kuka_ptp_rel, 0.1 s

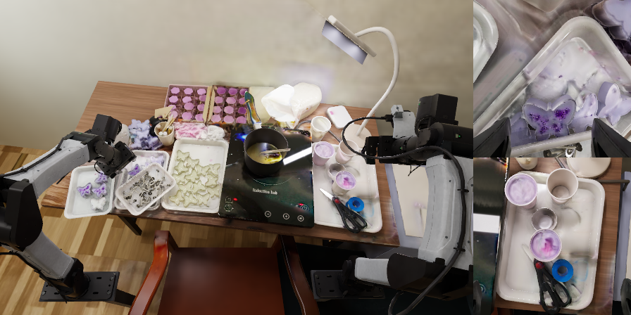R joints -13 77 98 -83 -6 -11, 278 -445 301, 47 -1 -88, -2 -100 0, 98. L joints -13 99 70 -42 1 -56, 371 312 79, 31 -9 -95, 64 -72 27, 57. Camera -119 -38 916, 53 -3 -85, -1 -100 3

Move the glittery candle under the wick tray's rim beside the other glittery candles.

L: PTP_REL {A1 0.00, A2 0.01, A3 -0.14, A4 0.18, A5 0.12, A6 0.15}
L: GRIP(58.2)
